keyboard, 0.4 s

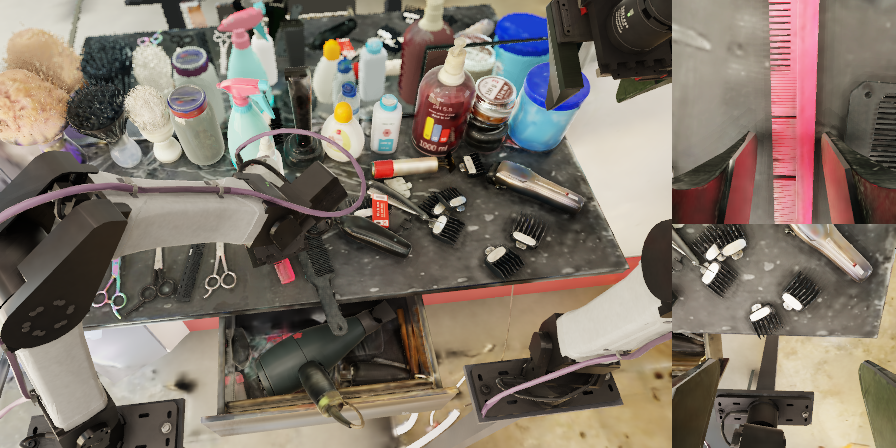R 306 405 440, -7 90 44, 99 1 14, 87. L -108 690 387, -25 80 55, 92 2 39, 40. Camera 709, 0 85 53, 100 0 0

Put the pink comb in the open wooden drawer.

L> d1 w1
